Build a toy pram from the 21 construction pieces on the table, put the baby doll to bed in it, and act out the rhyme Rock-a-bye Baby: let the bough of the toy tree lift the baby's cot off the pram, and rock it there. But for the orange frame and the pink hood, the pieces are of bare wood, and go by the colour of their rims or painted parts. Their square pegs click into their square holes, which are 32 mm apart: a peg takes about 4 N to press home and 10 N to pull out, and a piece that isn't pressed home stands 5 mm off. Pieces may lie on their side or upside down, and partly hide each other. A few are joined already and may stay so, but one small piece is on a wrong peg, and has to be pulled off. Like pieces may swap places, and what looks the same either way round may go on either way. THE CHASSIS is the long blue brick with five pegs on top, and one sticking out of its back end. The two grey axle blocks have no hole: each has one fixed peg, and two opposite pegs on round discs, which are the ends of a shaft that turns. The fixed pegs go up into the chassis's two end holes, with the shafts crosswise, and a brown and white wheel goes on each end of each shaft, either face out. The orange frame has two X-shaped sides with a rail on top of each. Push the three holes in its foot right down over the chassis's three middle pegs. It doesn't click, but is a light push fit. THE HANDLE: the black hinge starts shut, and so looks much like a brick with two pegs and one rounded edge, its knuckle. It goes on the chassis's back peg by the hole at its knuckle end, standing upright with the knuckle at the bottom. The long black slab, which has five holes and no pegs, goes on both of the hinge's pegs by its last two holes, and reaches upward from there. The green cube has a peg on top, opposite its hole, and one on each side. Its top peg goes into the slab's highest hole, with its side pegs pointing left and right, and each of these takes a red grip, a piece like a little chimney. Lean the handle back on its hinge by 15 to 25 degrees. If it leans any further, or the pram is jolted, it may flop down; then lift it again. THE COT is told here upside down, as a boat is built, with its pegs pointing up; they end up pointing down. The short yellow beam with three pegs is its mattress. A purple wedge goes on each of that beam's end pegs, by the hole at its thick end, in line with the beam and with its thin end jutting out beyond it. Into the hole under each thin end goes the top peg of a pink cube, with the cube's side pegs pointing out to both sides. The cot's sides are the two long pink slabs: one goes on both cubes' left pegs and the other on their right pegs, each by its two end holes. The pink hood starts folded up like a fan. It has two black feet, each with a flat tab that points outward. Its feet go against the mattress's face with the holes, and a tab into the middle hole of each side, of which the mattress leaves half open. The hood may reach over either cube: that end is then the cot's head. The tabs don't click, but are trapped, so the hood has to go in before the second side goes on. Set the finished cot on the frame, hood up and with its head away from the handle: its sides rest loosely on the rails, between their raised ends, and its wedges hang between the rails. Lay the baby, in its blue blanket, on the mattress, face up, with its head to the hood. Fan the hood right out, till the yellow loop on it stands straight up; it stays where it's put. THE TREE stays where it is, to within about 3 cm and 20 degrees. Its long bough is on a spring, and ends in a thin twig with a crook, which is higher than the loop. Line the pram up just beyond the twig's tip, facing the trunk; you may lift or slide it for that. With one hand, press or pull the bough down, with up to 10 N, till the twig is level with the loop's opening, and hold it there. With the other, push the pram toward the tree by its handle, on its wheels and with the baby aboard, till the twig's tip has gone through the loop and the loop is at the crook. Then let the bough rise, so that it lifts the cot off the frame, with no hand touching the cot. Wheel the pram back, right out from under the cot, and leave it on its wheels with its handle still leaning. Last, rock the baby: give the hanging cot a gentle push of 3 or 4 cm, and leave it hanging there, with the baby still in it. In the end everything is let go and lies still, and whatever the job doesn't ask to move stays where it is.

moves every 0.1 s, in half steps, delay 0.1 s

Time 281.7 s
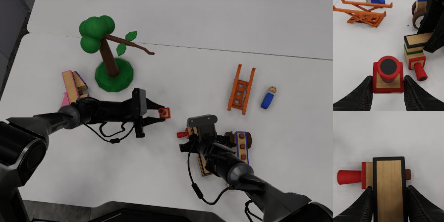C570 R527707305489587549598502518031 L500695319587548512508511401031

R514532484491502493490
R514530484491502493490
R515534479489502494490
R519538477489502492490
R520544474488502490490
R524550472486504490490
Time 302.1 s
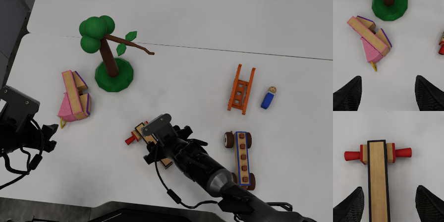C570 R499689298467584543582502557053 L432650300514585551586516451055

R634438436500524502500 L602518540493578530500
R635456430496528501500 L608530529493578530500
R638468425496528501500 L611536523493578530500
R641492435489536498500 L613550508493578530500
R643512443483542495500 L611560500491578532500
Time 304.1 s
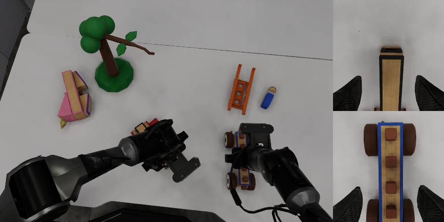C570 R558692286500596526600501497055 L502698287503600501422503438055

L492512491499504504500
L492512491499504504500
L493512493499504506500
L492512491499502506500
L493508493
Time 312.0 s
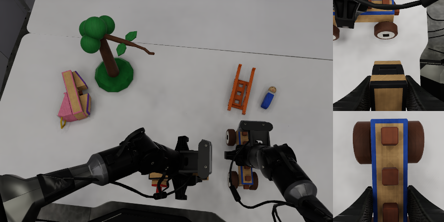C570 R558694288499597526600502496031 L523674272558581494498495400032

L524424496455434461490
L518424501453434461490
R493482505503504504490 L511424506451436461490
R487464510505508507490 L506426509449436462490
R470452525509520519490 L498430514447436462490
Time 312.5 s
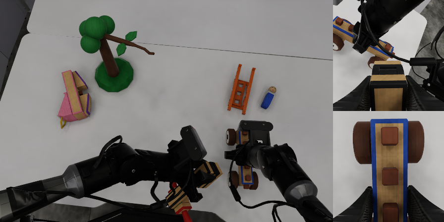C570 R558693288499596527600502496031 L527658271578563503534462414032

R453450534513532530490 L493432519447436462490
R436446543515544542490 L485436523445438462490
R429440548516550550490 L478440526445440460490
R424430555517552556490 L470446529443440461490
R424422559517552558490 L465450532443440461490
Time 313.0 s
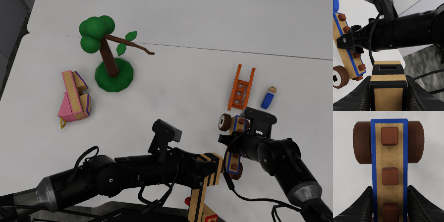C570 R548682295486592536594524474031 L524645274588545518547427451032

R424414557516552560490 L459456535441442461490
R426410554516550562490 L455462536441444463490
R431408550512548563490 L447470535441444463490
R437408549512544563490 L443476535439444463490
R444412541509540557490 L437484534439444463490
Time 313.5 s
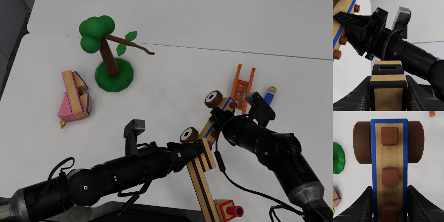C570 R534667305467579551564559451031 L516636280588532536534406500031

R451416536507536554490 L433490535439444463490
R458422531506530550490 L428500534439446463490
R466428528505526546490 L428508530442448465490
R469434523504522540490 L434514529446454468490
R473438521504522538490 L440518528453458471490
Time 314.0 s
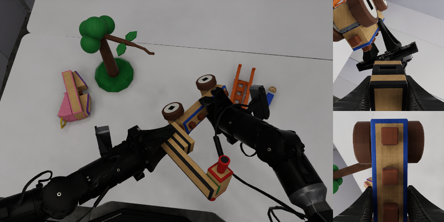C570 R525653311456566561532575442031 L503633286579528554502410544031

R482454517504516526490 L465522532467470481490
R492470513505510515490 L486524539478478489490
R498480511504506510490 L497520529489488496490
R497484509503506508490 L503518518496494501490
R499486508505504505490 L503512508
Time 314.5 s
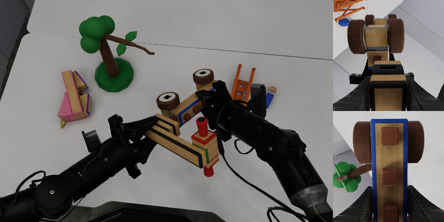C570 R523649312452561564519578440031 L497634291572530562482421559031

R499486508505504505490 L505512503
R499488506505504503490 L505512503
R501490504 L505512503
R500494502 L503510504
L500506502
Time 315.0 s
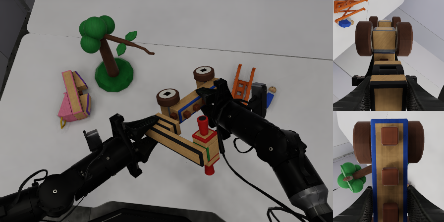C570 R522647313452558566516579441031 L497635291572530562482421559031

hold
hold
hold
L507504503
L512504502
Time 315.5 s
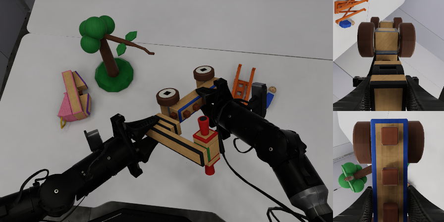C570 R522647313452558566516580442031 L498636291572531562482421559031

L512502502
L514498502502500500490
L515494504504500499490
L513492504
L509492507
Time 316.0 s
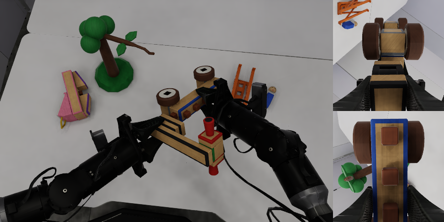C570 R522647313453558566516580442031 L500638292572532562484421559031

L508492509
L506490509
L503490508
L501490504
L502490502
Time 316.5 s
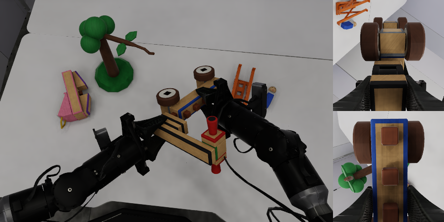C570 R522647313453558566516580442031 L501638293572532562484421559031

L502490500
L502490500
L502492500
L500496502
hold
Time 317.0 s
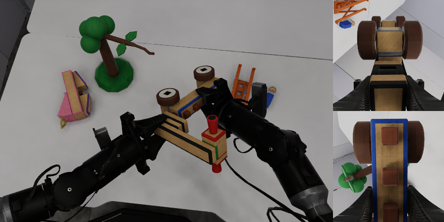C570 R522647313453558566516580442031 L501637293572531562484420558031

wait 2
L494496491
L490494485
L488494486
L485494492
L484496501502496500490
L489500506
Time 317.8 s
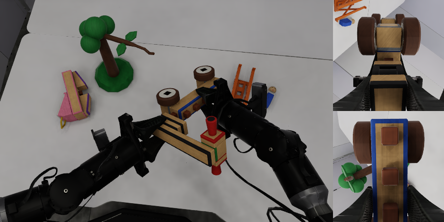C570 R522647313453558566516580442031 L501636292573530562483421559031

L495506509
L497506509
L499508508
L502510510
L501510508
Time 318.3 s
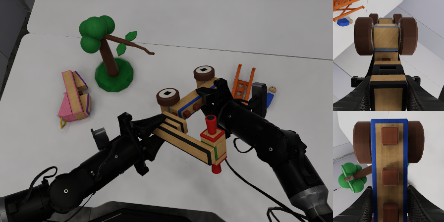C570 R522647313453558566516580442031 L501636292572529562482421558031

L501506504
L500504502
hold
L498504502
hold
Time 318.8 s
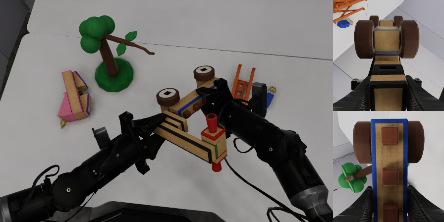C570 R522647313453558566516580442031 L501637293572530563482420558031

hold
L498502498
L497500494
L494502499
L492504501500500502490
L496504503
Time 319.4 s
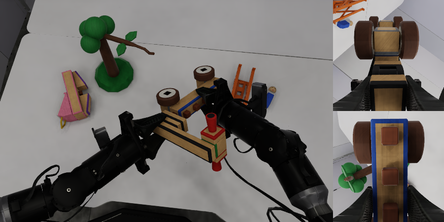C570 R522647313453558566516580442031 L501637293572530563482421558031

L498506502
L500504500
L502504498
L501506496
L501506496
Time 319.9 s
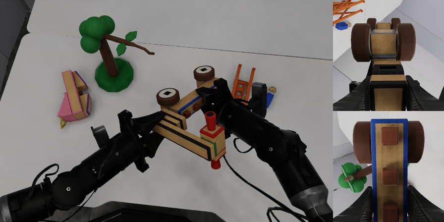C570 R522647313453558566516580442031 L500636294571529564482420557031

L501506496
L501506496
L502506498
L500504498
hold
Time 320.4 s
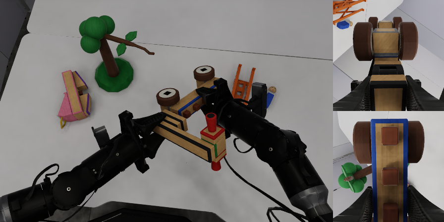C570 R522647313453558566516580442031 L501637294572530563483420557031

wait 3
L502502502
L505502503
L507504505
L509502507
R493500497498498502490 L509504507498500502490
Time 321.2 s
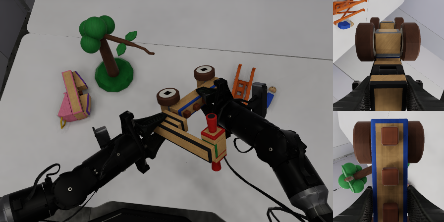C570 R523647313453558566516580442031 L501638294572530563483420558031

R489498492496496503490 L509506509
R484496488496494503490 L509508509
R482494487497494505490 L508510509
R482494487497494505490 L508510509
R477492483495494505490 L508512509499500504490
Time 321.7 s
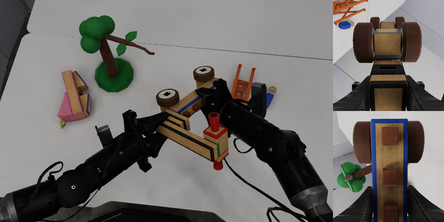C570 R522647313453558566517580442031 L502638294572531562484420558031

R473492480495492505490 L508514509
R468492477495490507490 L510516511
R463490473495488507490 L510518511
R463490471493488507490 L508518511
R458488468493486507490 L509520509499498506490
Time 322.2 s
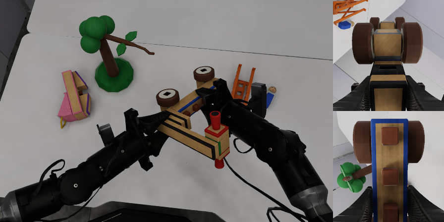C570 R522647313453558566517579442031 L503638295572531562484420558031

R454486467493486507490 L509522509499498506490
R447486462493484507490 L509524509497498507490
R445484458493482509490 L508522511499498506490
R443484459493480509490 L508520509499498506490
R500500500500500500490 L500500500500500500490
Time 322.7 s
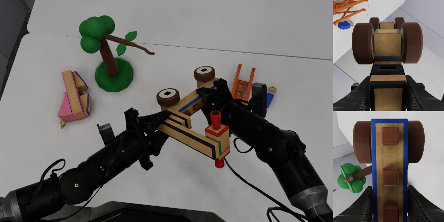C570 R523647313453558566517579442031 L503638295572531562484420558031

hold
R495498497 L502506502
R493498495 L502510502
R493498495 L502510502
R490502500497492507490 L502510502
R488506504496488511490 L502510502
R483510507496482513490 L502508502
R479508507496480515490 L502506500
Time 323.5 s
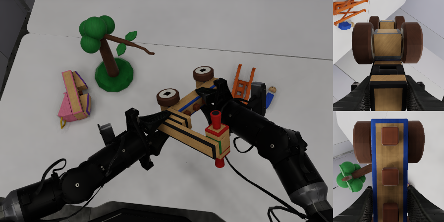C570 R522648314450558564516579441031 L503639296572531562484420558031

R477504508496478515490
R475502506495476517490
R474500504495476517490
R474502500495476517490
R477500498496480515490
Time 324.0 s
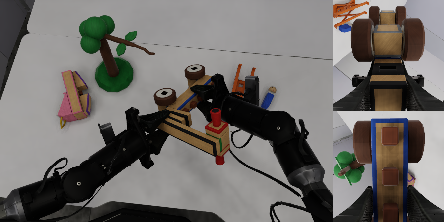C570 R519651316439555557517580442031 L503640296571532563484421559031

R477500498494480515490
R477500498494480515490
R477498496494482513490
R483496495496486511490
R487494492497490509490
